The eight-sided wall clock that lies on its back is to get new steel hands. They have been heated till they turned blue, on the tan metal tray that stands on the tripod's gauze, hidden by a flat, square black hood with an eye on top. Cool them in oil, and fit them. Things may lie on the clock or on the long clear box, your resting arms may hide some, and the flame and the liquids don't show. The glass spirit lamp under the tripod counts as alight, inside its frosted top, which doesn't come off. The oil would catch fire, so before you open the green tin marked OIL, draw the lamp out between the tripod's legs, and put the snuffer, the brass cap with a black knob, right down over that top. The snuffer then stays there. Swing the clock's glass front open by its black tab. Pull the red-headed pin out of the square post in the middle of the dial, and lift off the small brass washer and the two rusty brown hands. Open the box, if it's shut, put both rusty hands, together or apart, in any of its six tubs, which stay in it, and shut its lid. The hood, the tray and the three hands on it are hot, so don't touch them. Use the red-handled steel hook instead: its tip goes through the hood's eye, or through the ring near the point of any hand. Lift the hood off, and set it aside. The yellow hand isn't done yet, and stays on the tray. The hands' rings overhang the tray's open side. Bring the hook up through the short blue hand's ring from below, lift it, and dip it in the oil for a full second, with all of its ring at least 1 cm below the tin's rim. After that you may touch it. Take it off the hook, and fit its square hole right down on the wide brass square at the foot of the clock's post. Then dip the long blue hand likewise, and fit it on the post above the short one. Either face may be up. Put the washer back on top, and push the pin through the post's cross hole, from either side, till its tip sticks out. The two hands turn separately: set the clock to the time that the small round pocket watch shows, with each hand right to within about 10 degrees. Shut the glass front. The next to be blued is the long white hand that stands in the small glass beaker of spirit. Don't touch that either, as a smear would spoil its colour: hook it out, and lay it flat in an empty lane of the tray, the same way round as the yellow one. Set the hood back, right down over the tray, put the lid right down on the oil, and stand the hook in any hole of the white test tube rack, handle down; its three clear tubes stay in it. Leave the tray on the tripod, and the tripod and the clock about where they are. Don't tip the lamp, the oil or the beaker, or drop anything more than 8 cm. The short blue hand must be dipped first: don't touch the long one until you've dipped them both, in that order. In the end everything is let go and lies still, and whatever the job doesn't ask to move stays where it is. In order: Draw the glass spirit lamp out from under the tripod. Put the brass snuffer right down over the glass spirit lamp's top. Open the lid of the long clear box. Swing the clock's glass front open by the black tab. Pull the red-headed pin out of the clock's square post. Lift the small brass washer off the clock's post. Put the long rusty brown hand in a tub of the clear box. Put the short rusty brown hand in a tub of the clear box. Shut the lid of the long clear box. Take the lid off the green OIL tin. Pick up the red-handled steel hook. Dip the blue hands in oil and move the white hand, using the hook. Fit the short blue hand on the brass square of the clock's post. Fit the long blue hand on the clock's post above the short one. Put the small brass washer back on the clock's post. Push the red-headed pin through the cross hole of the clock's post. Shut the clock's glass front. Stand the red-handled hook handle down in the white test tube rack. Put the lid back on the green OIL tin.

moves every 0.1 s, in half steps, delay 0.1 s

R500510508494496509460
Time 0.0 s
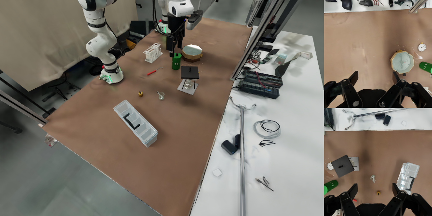C555 R513595403505600495453498412088e414552471 L624605617500600494445495417088e532548699

R502520519487494519460
R506538536476490533460
R506548543467486541460
R505552547462482546469
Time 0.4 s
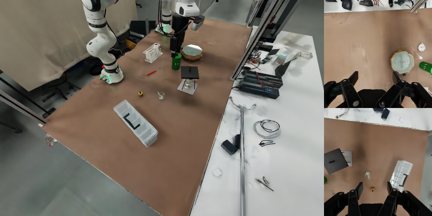C555 R514602409485597479463475410055e418554474 L624605617500600494445495417088e532548699

R505552547460478546479
R504550542461474544489
R504550542461472542500
R504548542461470540500
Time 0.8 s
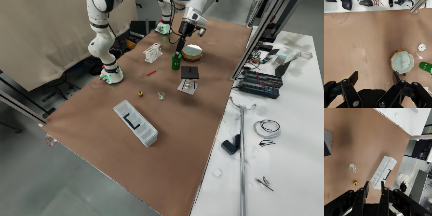C555 R515613420462577448495443418034e426556481 L624605617500600494445495417088e532548699

R506548543461466540500
R506548545462464538500
R504546542462462536500
R507546541465458533500
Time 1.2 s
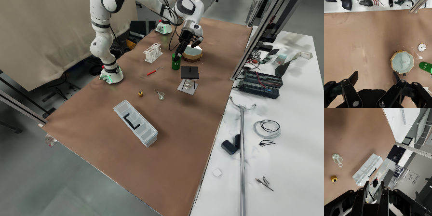C555 R517624430462547420534427441034e429558488 L624605617500600494445495417088e532548699

R507546541467456533500
R509546541470454532500
R509544539470454532500
R509544541470452530500
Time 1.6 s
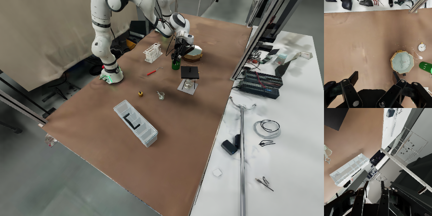C555 R519634439484519403567430475034e429558493 L624605617500600494445495417088e532548699

R509544541472450530500
R510546542474448529500
R509542541476448529500
R509542539476448529500
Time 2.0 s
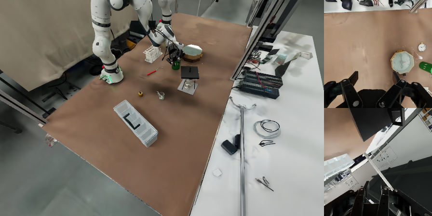C555 R521644449520500402583447517034e428558496 L624605617500600494445495417088e532548699

R509544541478446530500
R510544544481446528500
R510542544481444528500
R510542544483444529500
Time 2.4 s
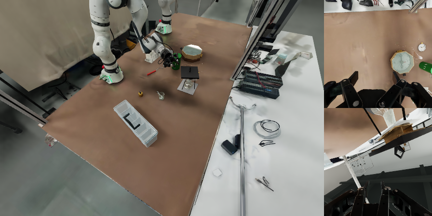C555 R523654459557494418577471556034e425556497 L624605617500600494445495417088e532548699

R509546541485444529500
R511544540485446529500
R511546540485446527500
R514564528490458522500
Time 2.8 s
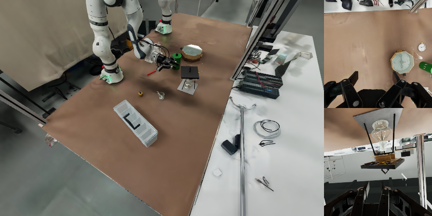C555 R525665469585502448552494585034e423555494 L624605617500600494445495417088e532548699

R516580518494468517500
R526594504496484507500
R529598493
R530574489
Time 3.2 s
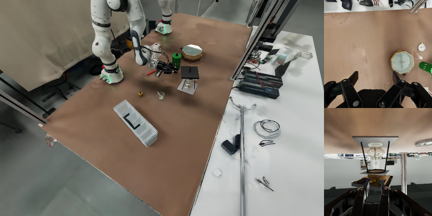C555 R529683469591507460540500592034e432561493 L624605617500600494445495417088e532548699

R531550491
R518514492
R505504495
hold
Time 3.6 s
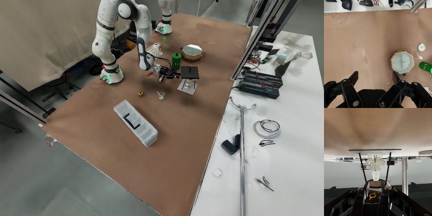C555 R533689468591507460540500592034e442568493 L624605617500600494445495417088e532548699

hold
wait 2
R523498489
R544498478
R563502470
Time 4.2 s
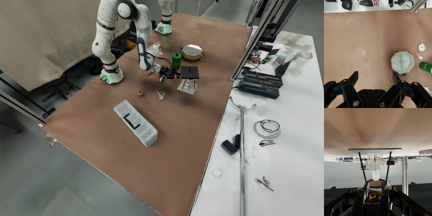C555 R537688466592506460540500592034e442569492 L624605617500600494445495417088e532548699

R560506471
R552506480
R545504482e512514511
R534502488e510512517
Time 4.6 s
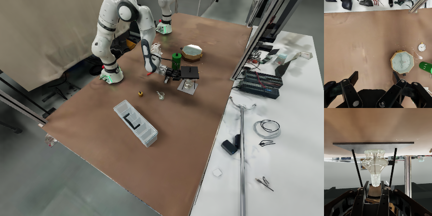C555 R548689461591507460540500592034e445571490 L624605617500600494445495417088e532548699

R526502494
R518504494
R518504486
R514502493
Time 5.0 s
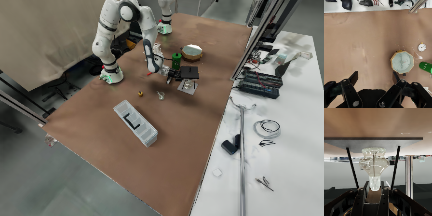C555 R552689459591507460540500592034e446573492 L624605617500600494445495417088e532548699

R506502499e502502509
Re500502510
hold
R500502500500502500466
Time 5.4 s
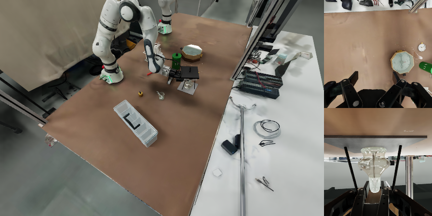C555 R553689459592507461539500592034e447573492 L624605617500600494445495417088e532548699

R500502498500502500466
R500502500500500500469
R500502500500500500472
R500502500500500500472
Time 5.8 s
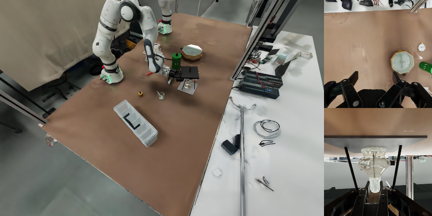C555 R553689459592507460540500592028e446573493 L624605617500600494445495417088e532548699

R500502500500500500472
R486500507
R472498514
R447498524
R433496529
R429496530
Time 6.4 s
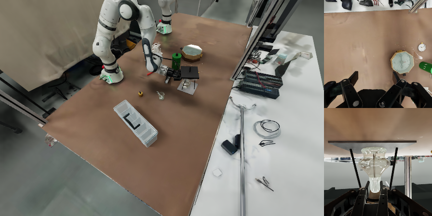C555 R544689463592507461539500592028e444571495 L624605617500600494445495417088e532548699

R431498529e476480529
R429496530e478482532
R426496534
R431496529
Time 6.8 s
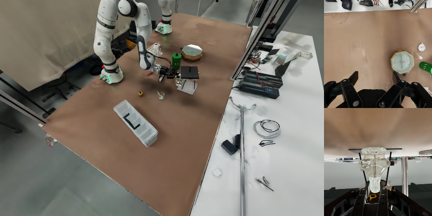C555 R529689470592508461539500592028e440567499 L624605617500600494445495417088e532548699

R441496521
R466502514
R479506509
R496504501
